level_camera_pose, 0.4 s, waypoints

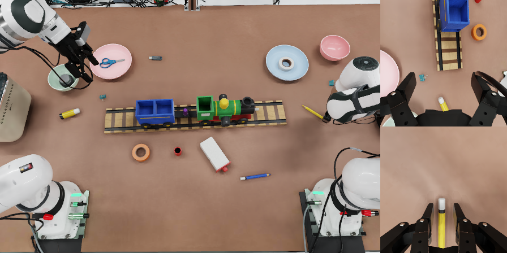R 579 1003 428, 14 99 -10, -61 0 -79, 32. L -361 790 518, 37 89 -25, -2 -26 -97, 87. Camera 1035, -1 93 36, 100 1 0
R645751357514599490439500421032 L410698380537589475498474403087

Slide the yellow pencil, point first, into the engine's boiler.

R645756358514598490439500421032
